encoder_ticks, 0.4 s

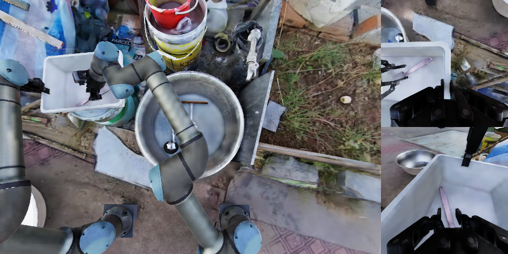R joints 120 -27 20 -93 -50 100, 622 406 414, -22 62 -76, 92 39 5, 40. L joints 106 -64 66 -91 -100 11, 619 579 469, 2 -17 -99, -10 98 -17, 14. Camera 314 -74 1202, 19 0 -98, 0 -100 0
3415,1745,2276,995,1476,3186,40,3257,1320,2802,1014,908,2178,14

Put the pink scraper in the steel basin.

3418,1746,2307,962,1475,3190,40,3257,1320,2802,1015,908,2177,0
